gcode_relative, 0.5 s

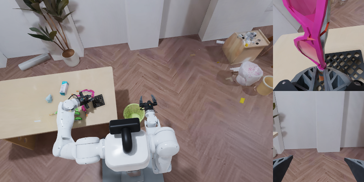R 478 -179 75, 99 3 -13, 2 -100 -4, 85. L 515 288 86, 54 -61 -58, -84 -35 -42, 10. Camera -193 -44 1326, 51 -3 -86, -10 -99 -2

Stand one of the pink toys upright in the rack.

T2 G91 G1 X3.4 Y-2.2 Z-5.0 A-9.4 B6.5 C8.3 S0.0
